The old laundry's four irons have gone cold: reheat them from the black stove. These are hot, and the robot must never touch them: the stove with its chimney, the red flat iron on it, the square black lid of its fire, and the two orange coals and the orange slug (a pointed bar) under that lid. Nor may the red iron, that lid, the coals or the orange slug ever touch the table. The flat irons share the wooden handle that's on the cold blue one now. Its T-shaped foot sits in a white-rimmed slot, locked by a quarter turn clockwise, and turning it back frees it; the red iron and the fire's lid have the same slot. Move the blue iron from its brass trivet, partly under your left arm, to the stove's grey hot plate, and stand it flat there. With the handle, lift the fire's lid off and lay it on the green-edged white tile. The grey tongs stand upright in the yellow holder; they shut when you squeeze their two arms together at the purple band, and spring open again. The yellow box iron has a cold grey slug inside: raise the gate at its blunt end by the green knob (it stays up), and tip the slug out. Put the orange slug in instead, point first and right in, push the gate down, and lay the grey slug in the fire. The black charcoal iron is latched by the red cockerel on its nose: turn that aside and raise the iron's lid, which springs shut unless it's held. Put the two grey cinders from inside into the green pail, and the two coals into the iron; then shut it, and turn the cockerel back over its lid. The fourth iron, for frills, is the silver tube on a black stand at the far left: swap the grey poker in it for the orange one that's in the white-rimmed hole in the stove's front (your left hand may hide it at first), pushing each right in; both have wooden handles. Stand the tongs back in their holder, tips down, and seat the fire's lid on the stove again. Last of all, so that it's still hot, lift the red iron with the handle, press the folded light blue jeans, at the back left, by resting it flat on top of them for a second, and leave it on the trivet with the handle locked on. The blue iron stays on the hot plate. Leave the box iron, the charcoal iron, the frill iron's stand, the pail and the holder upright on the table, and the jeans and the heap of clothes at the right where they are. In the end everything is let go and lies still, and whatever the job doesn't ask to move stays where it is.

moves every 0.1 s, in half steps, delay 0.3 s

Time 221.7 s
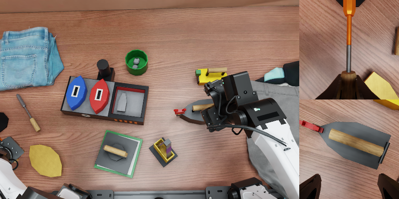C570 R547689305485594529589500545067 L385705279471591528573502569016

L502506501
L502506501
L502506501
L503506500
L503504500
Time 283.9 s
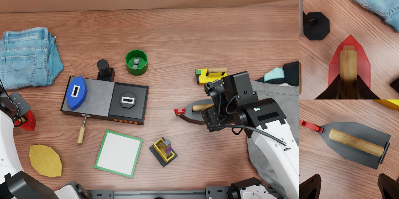C570 R547689306485594529589500545068 L392691306467590527572505569016

L547454471524496511490
L553460480524498511490
L558464489526504512490
L562466492524504511490
L542460504524504511490
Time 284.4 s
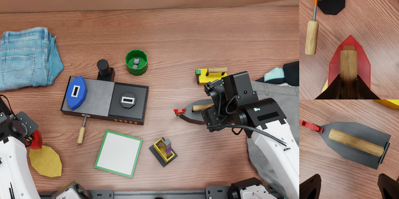C570 R547689306485594529589500545068 L399692291463590524564506576016

L533458510526502509490
L531460509524502508490
L532462507524504508490
L530462510524504508490
L526462512524504508490
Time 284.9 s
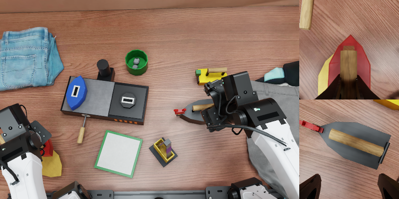C570 R547689306485594529589500545068 L407695286462589524564506576016

L523462513524504508490
L522460514524504508490
L522460514524506508490
L522462514524506508490
L518460516522504507490
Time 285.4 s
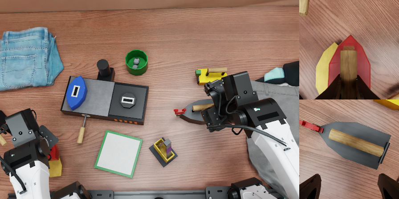C570 R547689306485594529589500545068 L411696284461589524564507576016

L513460520524504505490
L509458522524504505490
L509456522524506505490
L507456523524506505490
L507456523524506505490
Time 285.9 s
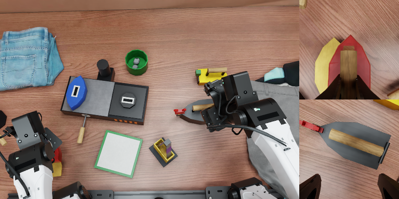C570 R547689306485594529589500545068 L413697282461589524564507577016

L509462522521506506490
L505468519515504504490
L502476517512502501490
L499480512509500502490
L499484512507502500490
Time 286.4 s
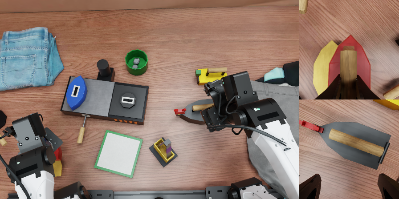C570 R547689306485594529589500545068 L414694283460587530565504576016

L500488507
L501494506
hold
hold
hold
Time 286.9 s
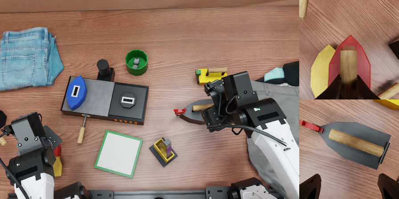C570 R547689306485594529589500545068 L414692285460585534566501575016

L491504483
L483506467
L474512445499500502490
L473526429494502501490
L490538444490508497490
L501554458488512493490
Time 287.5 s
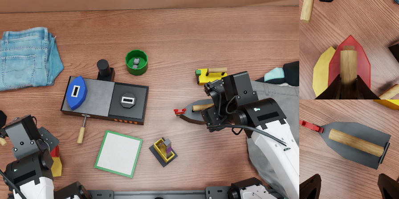C570 R547689306485594529589500545068 L411689282457583537563498577016

L507562470489514492490
L508572476492510491490
L510568487493510492490
L514560495495508494490
L515556494493506492490
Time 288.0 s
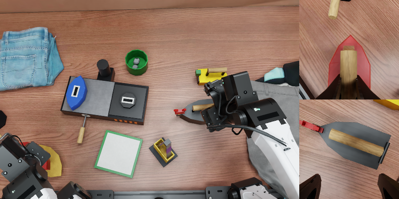C570 R547689306485594529589500545068 L406693274455583534562501578016

L513552492493504492490
L513550492495504494490
L513546492496504492490
L513544492496502492490
L512544494496502492490
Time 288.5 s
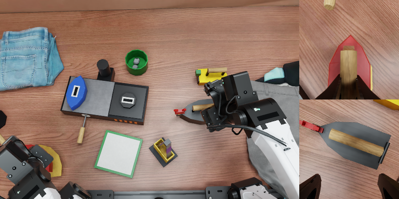C570 R547689306485594529589500545068 L406699273456583535564501577016

L512546491495502494490
L513542490493502492490
L513536490493502492490
L512530491495502494490
L512530491495502494490
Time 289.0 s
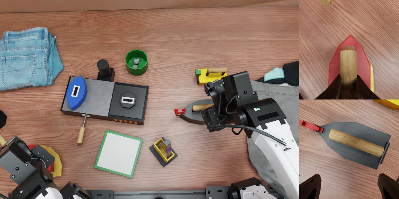C570 R547689306485594529589500545068 L406702274457583536565501576016

L512530491495502494490
L510524493496500495490
L505514496
L505510496
L504508498
